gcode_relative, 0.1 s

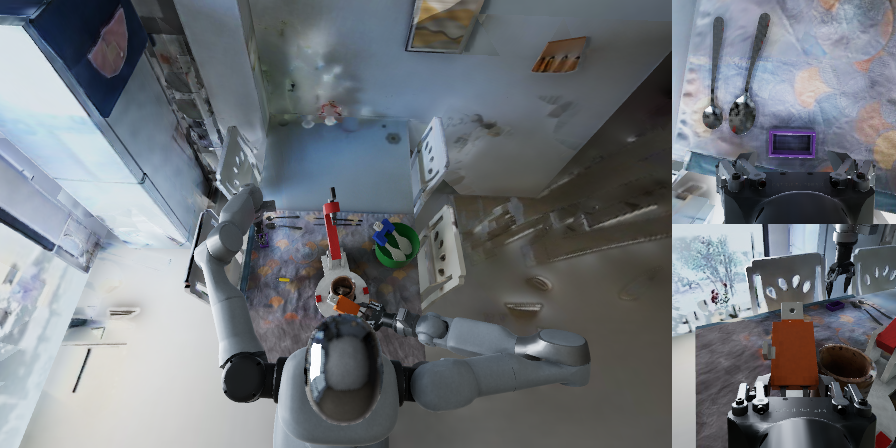R 268 -59 174, 32 80 -51, 93 -38 -1, 54. L 629 343 56, 1 -1 -100, -97 -22 0, 85. Camera -87 26 1425, 50 -1 -87, 3 -100 2

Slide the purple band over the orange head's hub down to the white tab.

T1 G91 G1 X0.0 Y0.0 Z0.0 A0.0 B0.0 C0.0 S13.7
T2 G91 G1 X-0.2 Y0.0 Z-1.4 A0.0 B0.0 C0.0 S86.1
